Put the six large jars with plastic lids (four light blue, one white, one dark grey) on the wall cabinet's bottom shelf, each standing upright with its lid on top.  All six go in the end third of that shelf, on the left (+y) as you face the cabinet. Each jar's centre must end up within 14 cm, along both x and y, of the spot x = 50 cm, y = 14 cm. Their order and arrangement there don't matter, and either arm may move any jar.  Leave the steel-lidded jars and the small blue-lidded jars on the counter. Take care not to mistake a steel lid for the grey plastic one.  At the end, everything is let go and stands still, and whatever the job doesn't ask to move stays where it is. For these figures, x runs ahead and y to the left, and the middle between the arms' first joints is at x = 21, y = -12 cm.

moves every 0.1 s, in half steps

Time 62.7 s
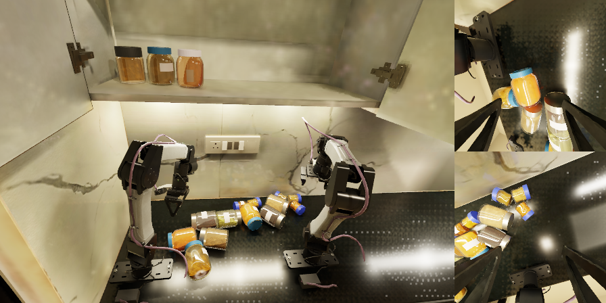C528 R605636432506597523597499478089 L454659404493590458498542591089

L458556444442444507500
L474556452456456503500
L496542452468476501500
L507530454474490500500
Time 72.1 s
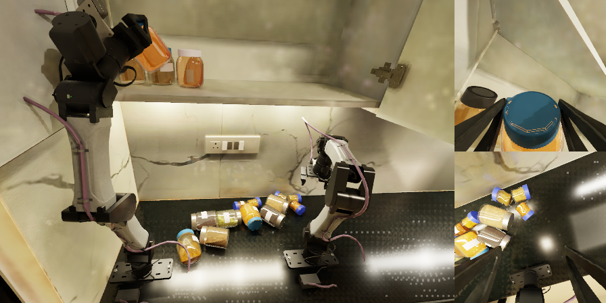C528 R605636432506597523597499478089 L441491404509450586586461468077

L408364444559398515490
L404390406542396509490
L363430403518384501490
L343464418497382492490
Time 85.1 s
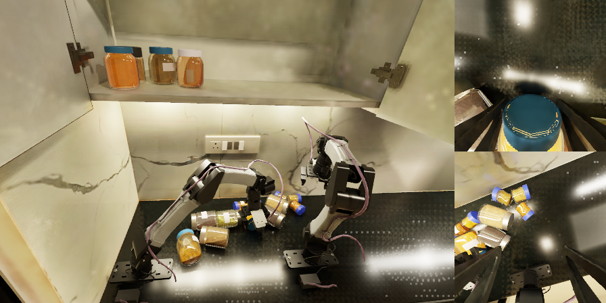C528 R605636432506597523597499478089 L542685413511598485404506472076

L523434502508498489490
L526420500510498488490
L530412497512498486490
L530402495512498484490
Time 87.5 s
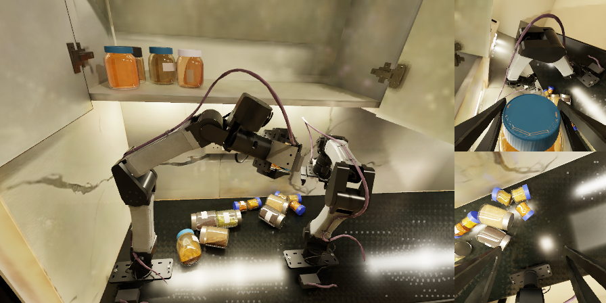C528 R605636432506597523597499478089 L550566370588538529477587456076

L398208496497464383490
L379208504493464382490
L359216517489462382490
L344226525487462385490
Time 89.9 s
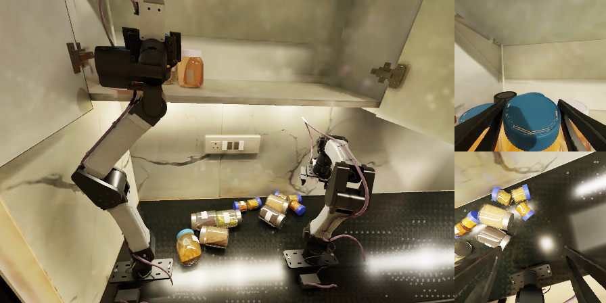C528 R605636432506597523597499478089 L452497407477466591597502525076

L465506500502492486490
L446508495498496486490
L446512495498496486490
L450512494498496486490
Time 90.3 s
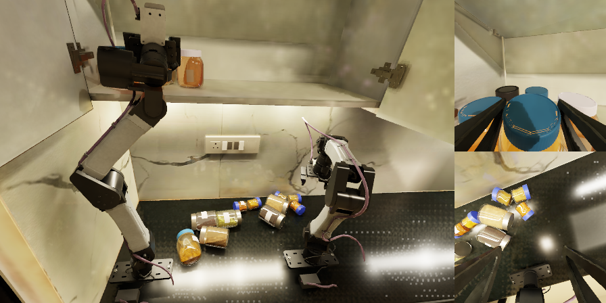C528 R605636432506597523597499478089 L449501409474472592596502528076

L461512496498496488490
L478514500496496490490
L494512503495498495490
L503510504495498497490
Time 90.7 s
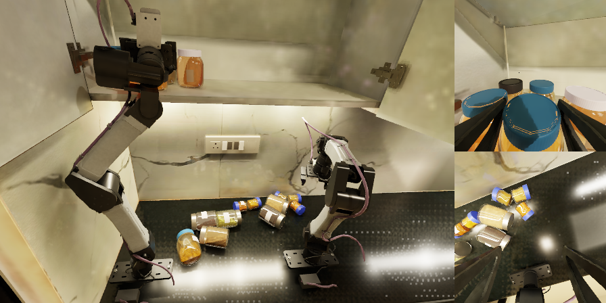C528 R605636432506597523597499478089 L447505410471480594595502530076

hold
L491494497505500495490
L487494496505500493490
L487494496505500495490
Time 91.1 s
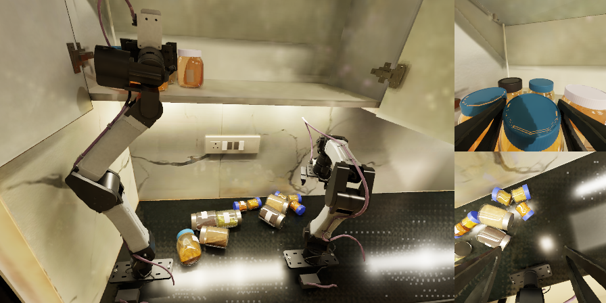C528 R605636432506597523597499478089 L447506410471481594595501530076

L489494496505500495490
L489494496505500495490
L491494497506500497490
L491494497506500497490
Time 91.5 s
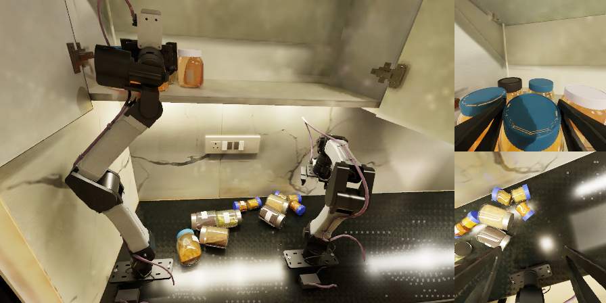C528 R605636432506597523597499478089 L448506410471481594596501529076

L493494497506498497490
L496494499
L491494497506498497490
L487492496506498497490
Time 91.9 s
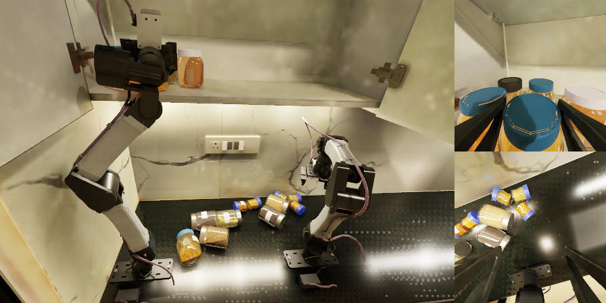C528 R605636432506597523597499478089 L447506410471481594596501529076

L487492496506498497490
L491494497504498499515
L494494499502500502515
L494478491512500502514
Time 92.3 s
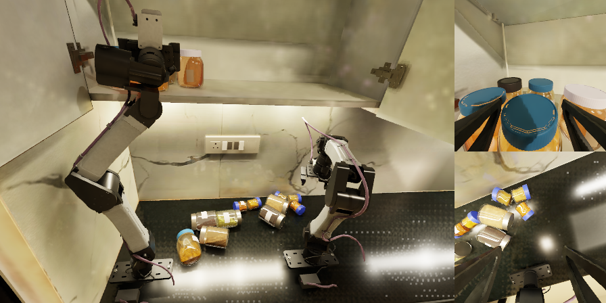C528 R605636432506597523597499478089 L448506410472481594596503529089

L493460485520502501500
L493438471535504500500
L495424458545504505500
L541432451547518513500
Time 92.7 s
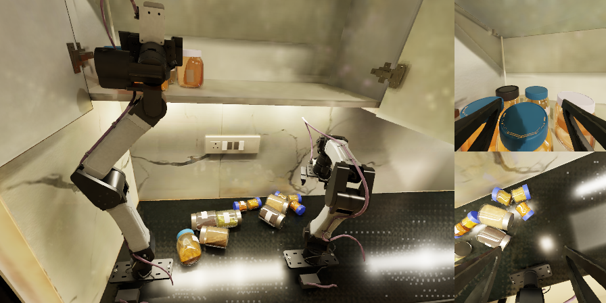C528 R605636432506597523597499478089 L452499407477470593597504525089

L583444448546530519500
L618478452527546518500
L640508461507556519500
L640538465490560514500
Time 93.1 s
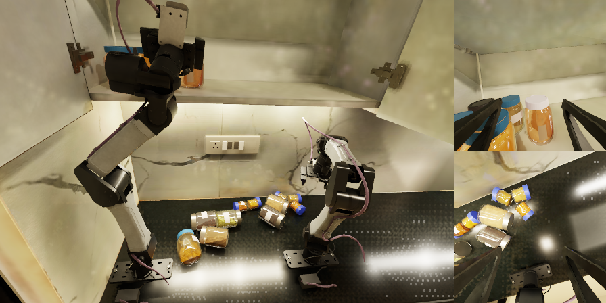C528 R605636432506597523597499478089 L473497401506460591599514500089

L634558466479558509500
L623582462470554505500
L615596457464548502500
L608610452462542500500
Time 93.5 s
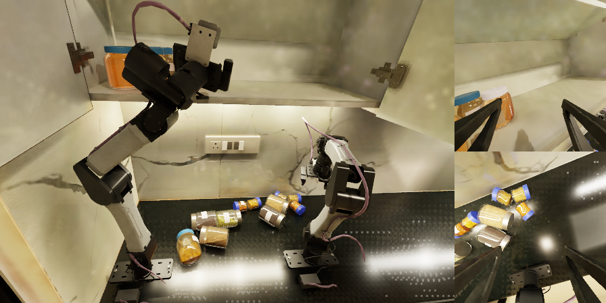C528 R605636432506597523597499478089 L496509393536473589593522470089

L599616449459538499500
L589628449459532495500
L579634451458528493500
L569648464458522493500
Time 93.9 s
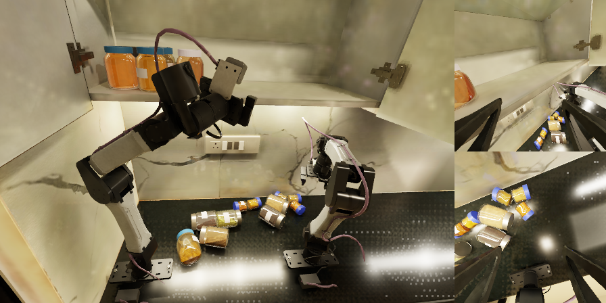C528 R605636432506597523597499478089 L513531384553491585584522450089

L559652476456518491500
L534656507452508490500
L513656528447500488500
L486652553445490487500
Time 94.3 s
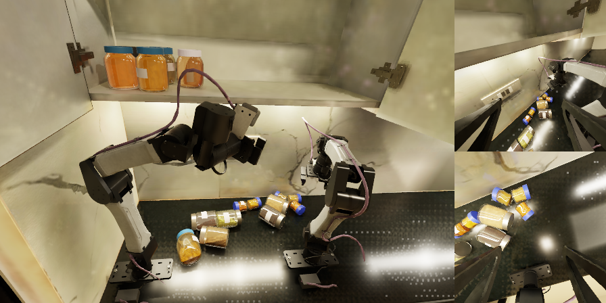C528 R605636432506597523597499478089 L521559384556512582580517443089

L468646564443482487500
L454640564439476486500
L447636561439472486500
L440638554437468488500
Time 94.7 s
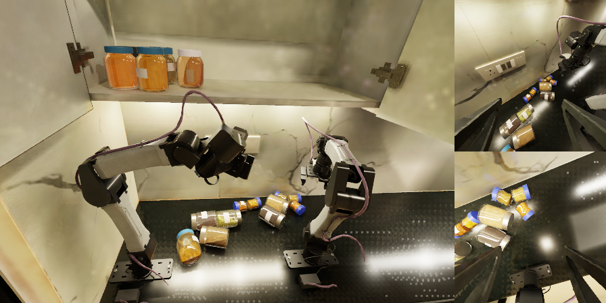C528 R605636432506597523597499478089 L514584396543537582587507452089

L435640547437464488500
L429636536437460488500
L426634528437456488500
L424632519438452490500
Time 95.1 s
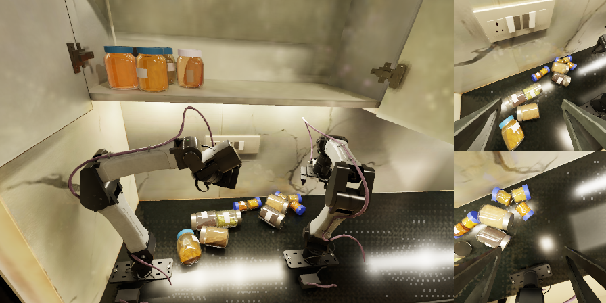C528 R605636432506597523597499478089 L500609403522564574596499472089

L423630511438448492500
L422628496440446492500
L423630488440444494500
L425630478442442495500
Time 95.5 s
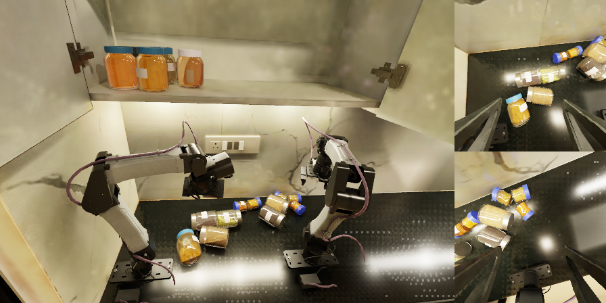C528 R605636432506597523597499478089 L485632403499585552600500502089

L429626473445442497500
L441628475453444496500
L450630480459444495500
L465618485471456495500
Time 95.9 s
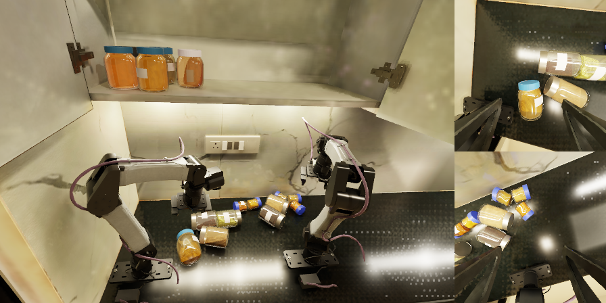C528 R605636432506597523597499478089 L470653397482596523595511530089

L481602493483466493500
L496574499494480491500
L503558506501490492500
L510526513507496491500
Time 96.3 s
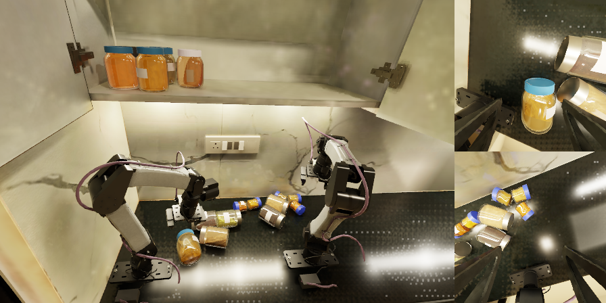C528 R605636432506597523597499478089 L465665393478597512591516538089

L511504518511500492500
L513496520511500492500
L511496520511500492500
L511496520511500492500
L511496520511500492500
L511496520511500492500
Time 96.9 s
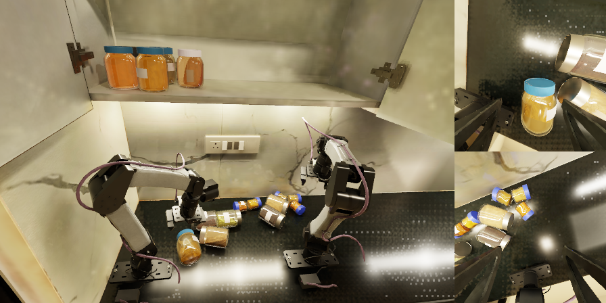C528 R605636432506597523597499478089 L465666393478597512591516538089

L511496520511500492500
L509496519509500494500
L506496513508500497500
L502498510
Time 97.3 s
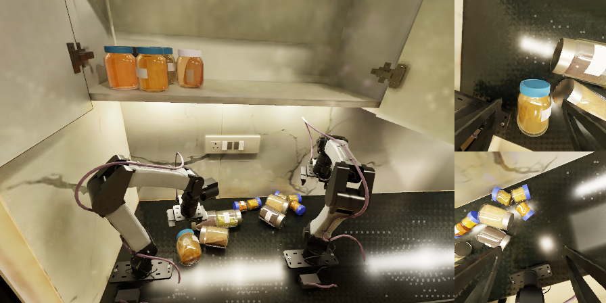C528 R605636432506597523597499478089 L467665395481597514591512539089

L499498506
L499498506
L499498506
L499498506
L499498506
L499498504
L499498506
L499498504
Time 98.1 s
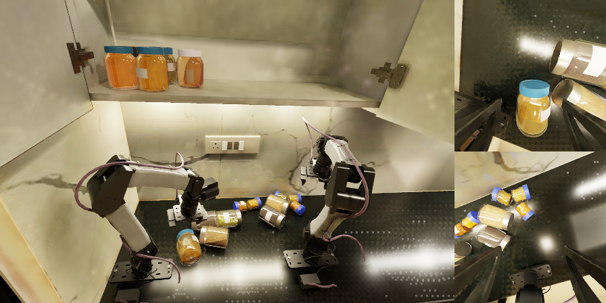C528 R605636432506597523597499478089 L467665395481597515591511539089

L499498504
L499498504
hold
hold
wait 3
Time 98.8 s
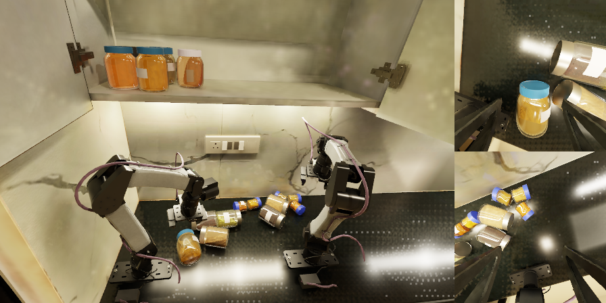C528 R605636432506597523597499478089 L467665395481597516591512539089

hold
hold
hold
L502526512504504497493
L504554522507506495493
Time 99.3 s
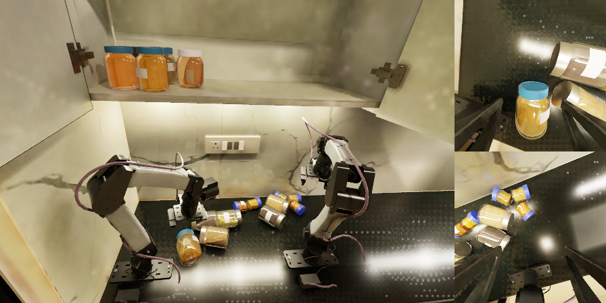C528 R605636432506597523597499478089 L467667396482597517592510539085

L497574517506506497500
L495576507
L498564502502504500500
L498556502
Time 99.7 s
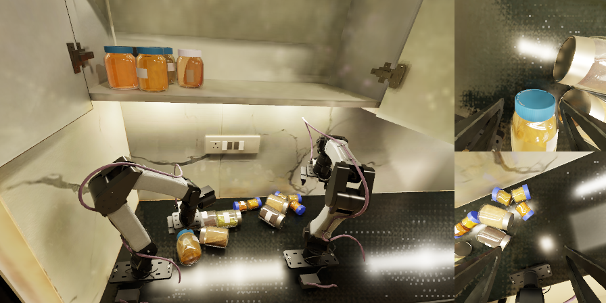C528 R605636432506597523597499478089 L465677397482597519592510537083

L498546502
L498542500498500502500
L493538497
L490538491495500505500
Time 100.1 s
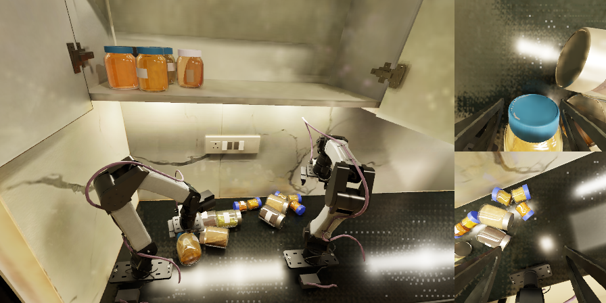C528 R605636432506597523597499478089 L465682397483597519592509537083

L488526490497500505500
L492516491
L496508490496500501460
L498506490494498501460
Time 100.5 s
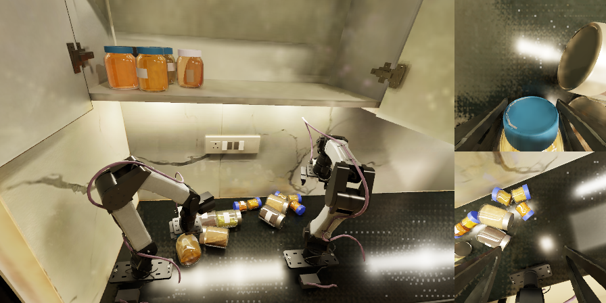C528 R605636432506597523597499478089 L465683397483597519592509537072

L496506488494498501460
L496506488494498501460
L496506488494500501460
L496506488494500501490
L496506488494500501490
L496506488494498501490
L496506488494498501490
L496506488494498501490
L496506488494500501490
L496506488494500501490
L496506488494500501490
L496506488494500501490
L496506488494500501490
L492488487492500503490
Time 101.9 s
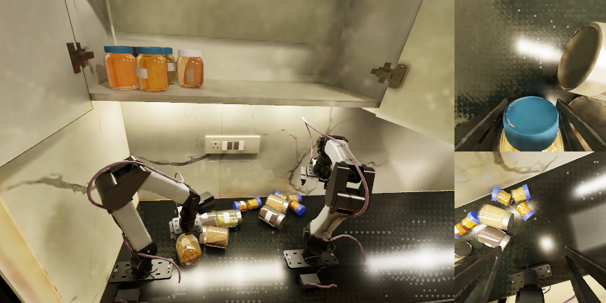C528 R605636432506597523597499478089 L465683397483597519592509537072

L488470486493500505490
L481448485493502507490
L485428494
L504400513508508501490
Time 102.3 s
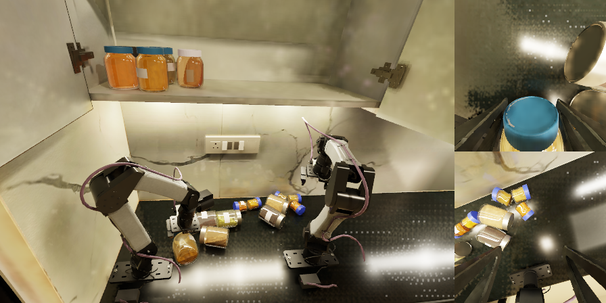C528 R605636432506597523597499478089 L463677395480597516592513536072

L514384526514514500490
L545364539526526496490
L569350550536536494490
L589344548545546491490
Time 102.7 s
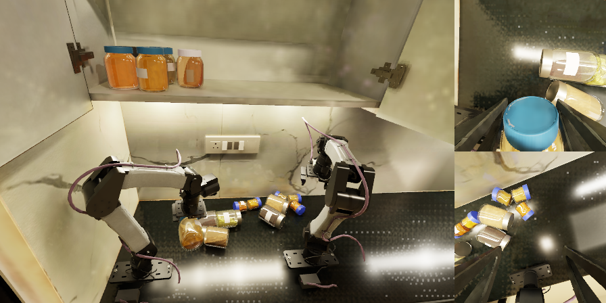C528 R605636432506597523597499478089 L472658400488595528597504525072

L597342547551546488490
L595338537555546487490
L597330533558546484490
L603314526565544475490
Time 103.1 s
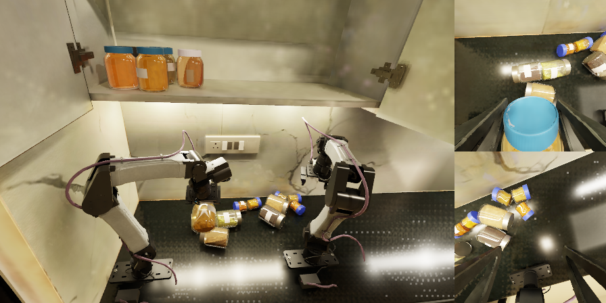C528 R605636432506597523597499478089 L488636403506587549600494499072

L609302523568540467490
L601296510569538462490
L596286503568536458490
L584286492568532458490
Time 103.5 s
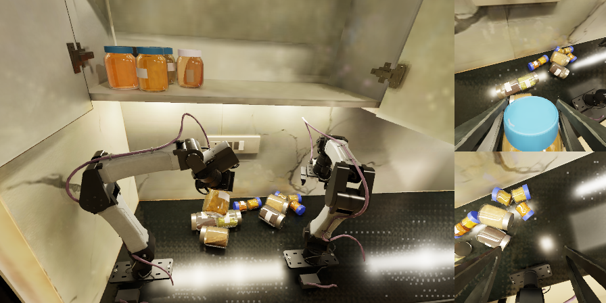C528 R605636432506597523597499478089 L504613401530571564595486471072

L576280483566528459490
L571278476566524457490
L566276471564522455490
L554276469559518454490
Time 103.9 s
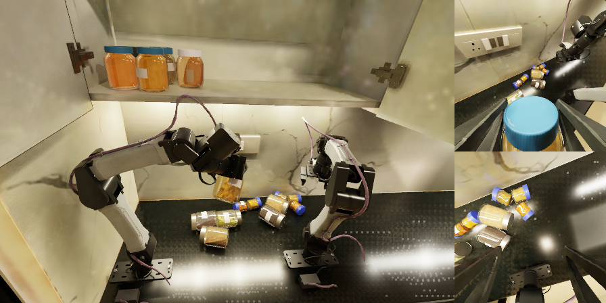C528 R605636432506597523597499478089 L515588394552549570584486448072

L541272467557514452490
L523262466554510447490
L508254464549508443490
L491252467547504442490
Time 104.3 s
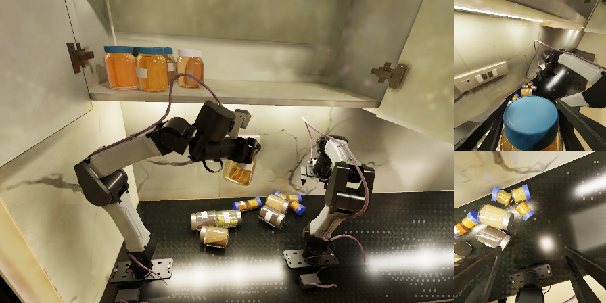C528 R605636432506597523597499478089 L522562386567524570574491433072

L477250469543502442490
L458254477543496442490
L443256483541494441490
L422262493539488441490
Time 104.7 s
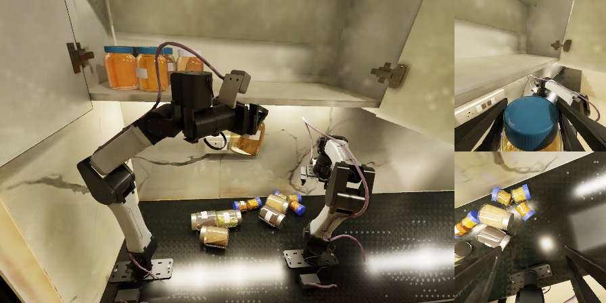C528 R605636432506597523597499478089 L521533380572497569569496428072

L404266497539486441490
L382278509537478441490
L363292516537472443490
L345326542534454450490
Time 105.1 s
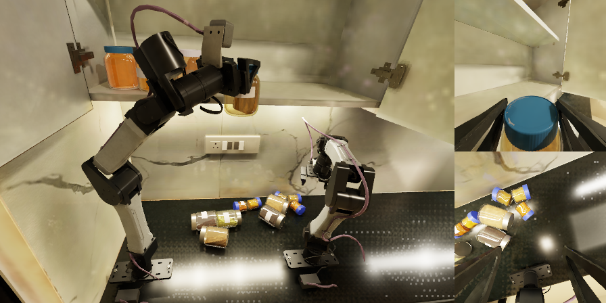C528 R605636432506597523597499478089 L511506379563471572575499434072

L332356562529442457490
L324402579523430470490
L320434590519422479490
L337462579514426486490
